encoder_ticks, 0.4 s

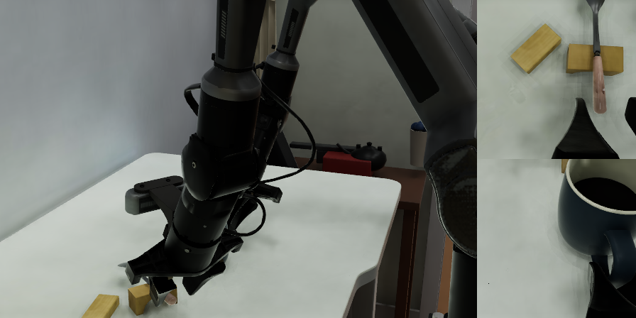R joints 3 147 -67 -89 -45 18, 367 -121 36, 12 71 -70, 98 -18 -1, 15. L joints -26 131 -49 6 -18 2, 348 106 51, 41 -30 -86, -58 -81 0, 40. Camera 45 715 439, 32 -90 -31, -94 -33 0
2086,3725,1290,1038,1531,2255,15,1754,3533,1487,2115,1841,2075,40

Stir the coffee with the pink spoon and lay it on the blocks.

2086,3725,1290,1038,1531,2255,0,1753,3570,1456,2112,1835,2078,40
